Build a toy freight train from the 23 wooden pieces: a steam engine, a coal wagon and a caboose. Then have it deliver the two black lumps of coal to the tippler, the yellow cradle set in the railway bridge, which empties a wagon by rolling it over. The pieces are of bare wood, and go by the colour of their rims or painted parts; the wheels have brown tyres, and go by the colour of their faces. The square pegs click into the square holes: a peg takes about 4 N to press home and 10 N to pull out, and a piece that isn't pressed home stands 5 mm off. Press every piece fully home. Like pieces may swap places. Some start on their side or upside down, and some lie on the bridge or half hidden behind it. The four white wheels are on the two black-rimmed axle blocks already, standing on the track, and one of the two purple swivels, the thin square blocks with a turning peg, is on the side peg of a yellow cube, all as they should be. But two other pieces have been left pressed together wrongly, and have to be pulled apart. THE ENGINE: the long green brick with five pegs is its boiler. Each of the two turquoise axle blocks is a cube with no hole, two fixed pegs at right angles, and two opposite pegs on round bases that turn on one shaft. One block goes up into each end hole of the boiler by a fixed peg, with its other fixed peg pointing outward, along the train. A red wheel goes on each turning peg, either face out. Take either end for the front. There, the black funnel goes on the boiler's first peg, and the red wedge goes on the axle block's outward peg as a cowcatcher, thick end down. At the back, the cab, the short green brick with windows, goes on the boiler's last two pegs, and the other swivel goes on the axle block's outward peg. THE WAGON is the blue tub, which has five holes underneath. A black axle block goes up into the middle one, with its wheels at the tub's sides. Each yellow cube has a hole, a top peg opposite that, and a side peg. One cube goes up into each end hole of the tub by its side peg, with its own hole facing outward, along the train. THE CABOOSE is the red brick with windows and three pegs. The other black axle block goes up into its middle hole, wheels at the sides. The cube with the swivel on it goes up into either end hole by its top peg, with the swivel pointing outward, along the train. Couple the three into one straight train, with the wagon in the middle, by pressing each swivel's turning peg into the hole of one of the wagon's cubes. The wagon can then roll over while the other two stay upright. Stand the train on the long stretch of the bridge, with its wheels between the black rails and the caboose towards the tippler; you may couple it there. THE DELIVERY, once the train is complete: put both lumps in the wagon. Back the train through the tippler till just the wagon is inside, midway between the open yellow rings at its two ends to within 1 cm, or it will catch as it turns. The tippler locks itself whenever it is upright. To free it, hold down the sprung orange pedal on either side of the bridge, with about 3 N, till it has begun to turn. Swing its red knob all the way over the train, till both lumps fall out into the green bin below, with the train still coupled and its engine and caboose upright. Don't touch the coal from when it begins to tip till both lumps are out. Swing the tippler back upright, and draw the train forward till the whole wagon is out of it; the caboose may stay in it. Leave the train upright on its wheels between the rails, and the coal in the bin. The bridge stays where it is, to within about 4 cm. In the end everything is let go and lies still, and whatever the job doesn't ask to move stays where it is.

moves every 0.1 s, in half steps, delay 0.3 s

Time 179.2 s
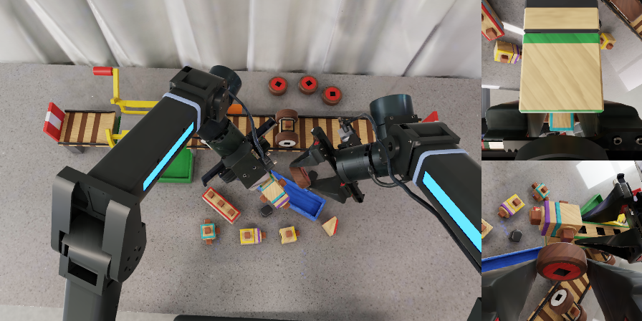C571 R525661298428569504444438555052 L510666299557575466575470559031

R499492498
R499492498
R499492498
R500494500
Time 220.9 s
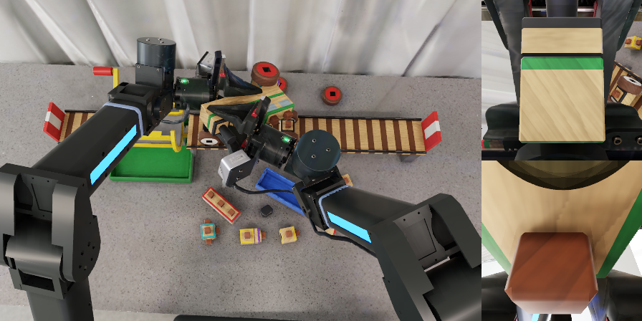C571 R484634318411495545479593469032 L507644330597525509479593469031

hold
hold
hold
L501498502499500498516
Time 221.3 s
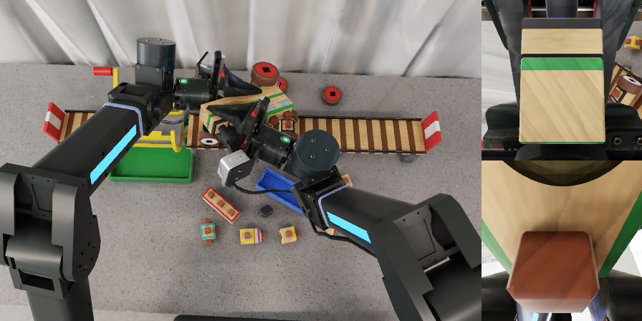C571 R484634319411495545479593469032 L507644330597525509479593469031

L501498502499500498516
L500498500499500498514
R500490500
R500490500 L477496498
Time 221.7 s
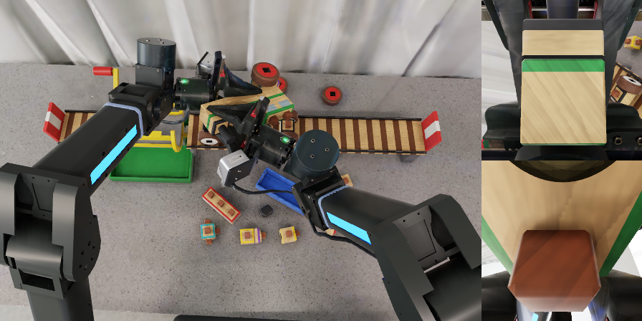C571 R484635319411496546480593468032 L507644330597525509479593469038

R500490500 L456492497
R500492500 L441494492499500506500
R500492500 L438500491500498510500
R514492501492498506490 L445512481501500520500
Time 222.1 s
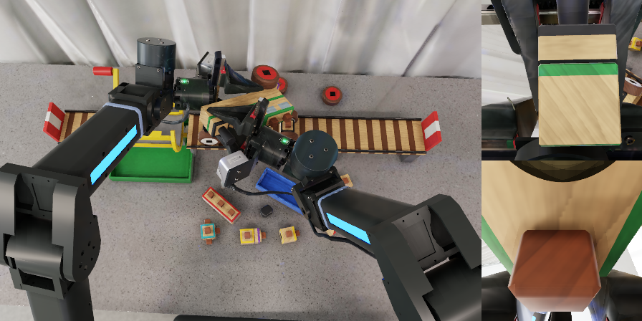C571 R484636319411497546480592467032 L506644330597524508480593468046

R528490500482498510490 L453526472502502527500
R538490499473496512490 L451540463501504538500
R540488498470496514490 L450546458500504544500
R536490493469496513490 L446548454500506547481
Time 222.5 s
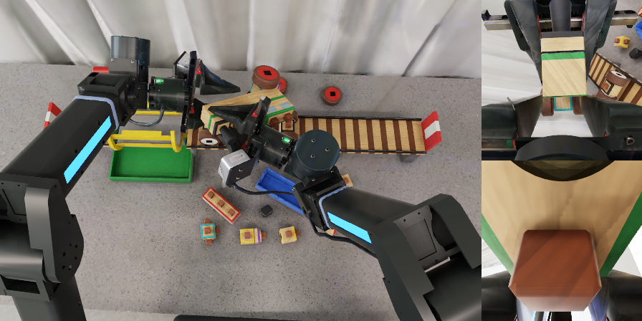C571 R485636319411497546478591464031 L496643328595529508474592469046

R535494492466496512490 L445550452501508548481
R533492493469496513490 L442554449500508550489
R532492492469496513490 L441554448498508548500
R528492493471498511490 L447552448498506548500
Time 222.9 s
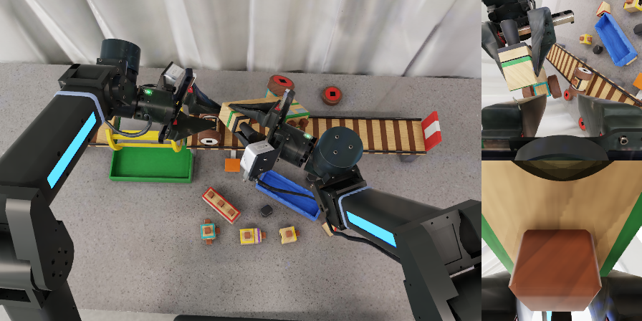C571 R492635320412499547472582450031 L489648322588548506455585472039

R523492494472498513490 L452554449498506548500
R517494499472496513490 L469556450498508551500
R514494501471496511490 L483558452500508550500
R508492504472496510490 L492558452500508550500
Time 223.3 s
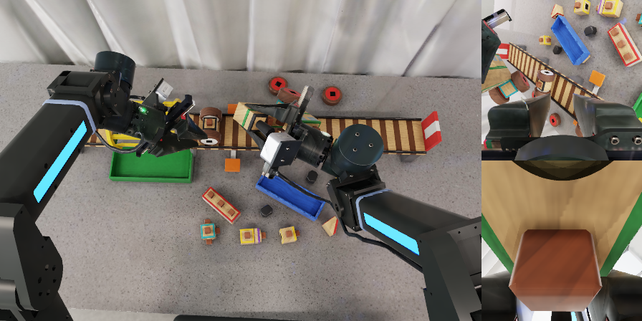C571 R499634319411501546467568435031 L480655313572570502433570476028

R505490506473496512490 L493558457498504548500
R502492506473496512490 L494558458498504548500
R502492509473498512490 L494556455501504548500
R502496509472498510490 L493552457501502548500
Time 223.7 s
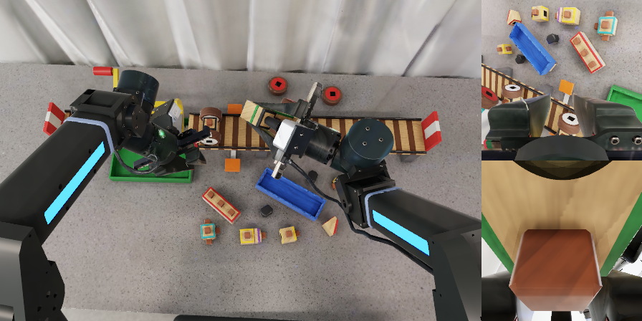C571 R502634320411503546462551423031 L478666304547588499413546482028

R502496509474498509490 L491546464502502543500
R501498504482498507490 L486532477500500531500
R500498503484496506490 L485530482499498527500
R500496503485496507490 L485530482500498526500
